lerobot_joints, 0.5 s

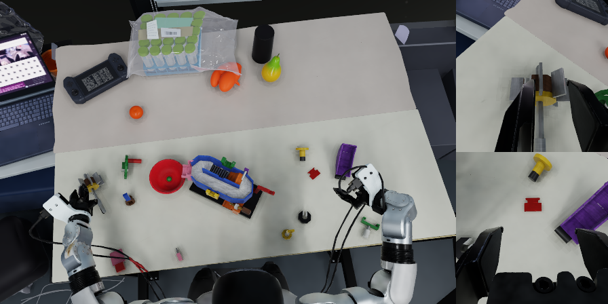R joints -21 -73 -6 9 32 42 68, 317 -283 123, 55 44 -71, 62 -79 -1, 63. L joints -4 68 21 21 -87 31 7, 311 446 98, 85 29 -45, 48 -79 39, 25. Camera 64 33 1021, 36 0 -93, -1 -100 -1
{"right_j1.pos": -21.0, "right_j2.pos": -72.8, "right_j3.pos": -6.3, "right_j4.pos": 9.3, "right_j5.pos": 31.5, "right_j6.pos": 42.1, "right_j7.pos": 68.1, "right_grip.pos": 78, "left_j1.pos": -4.1, "left_j2.pos": 67.6, "left_j3.pos": 20.8, "left_j4.pos": 21.4, "left_j5.pos": -87.1, "left_j6.pos": 30.6, "left_j7.pos": 6.7, "left_grip.pos": 30}

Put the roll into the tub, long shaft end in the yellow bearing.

{"right_j1.pos": -21.0, "right_j2.pos": -72.8, "right_j3.pos": -6.3, "right_j4.pos": 9.3, "right_j5.pos": 31.5, "right_j6.pos": 42.1, "right_j7.pos": 68.1, "right_grip.pos": 78, "left_j1.pos": -13.5, "left_j2.pos": 65.5, "left_j3.pos": 12.0, "left_j4.pos": 31.4, "left_j5.pos": -81.9, "left_j6.pos": 27.8, "left_j7.pos": 2.5, "left_grip.pos": 24}
